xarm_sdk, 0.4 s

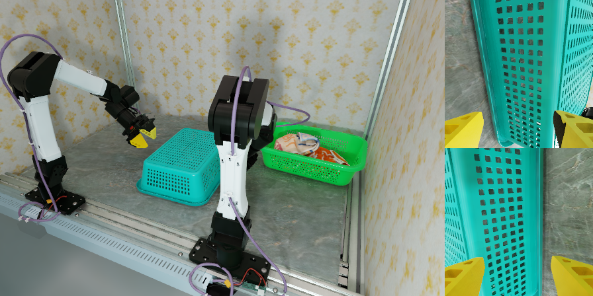R 308 -182 95, 18 65 -74, 0 -75 -66, 59. L 305 146 104, 9 -72 -69, 0 -69 72, 59. Camera -447 -476 596, 80 34 -49, 39 -92 0
right.set_servo_cartesian([307.6, -181.6, 94.6, -138.0, -7.8, -7.1])
right.set_gripper_position(543)
left.set_servo_cartesian([305.3, 146.0, 104.0, 133.5, -3.5, 3.6])
left.set_gripper_position(544)

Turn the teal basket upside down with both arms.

right.set_servo_cartesian([308.9, -182.1, 98.0, -138.1, -7.8, -7.2])
right.set_gripper_position(550)
left.set_servo_cartesian([309.6, 157.0, 99.0, 137.7, -4.5, 5.2])
left.set_gripper_position(551)
